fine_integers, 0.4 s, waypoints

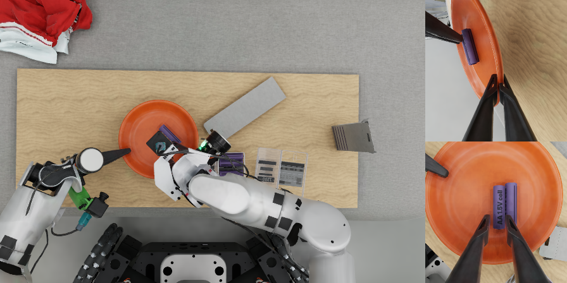R 275 53 92, 39 42 -82, 74 -67 1, 18. L 257 143 72, 31 -77 -56, -23 51 -83, 4. Camera 287 7 830, 0 -4 -100, 4 -100 4
27500,5296,9179,-25461,-11346,-8050,1773,25698,14270,7214,-5225,25829,-13816,445

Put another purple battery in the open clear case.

27455,5777,7952,-25440,-11352,-8012,1682,25685,14276,7194,-5232,25822,-13805,0
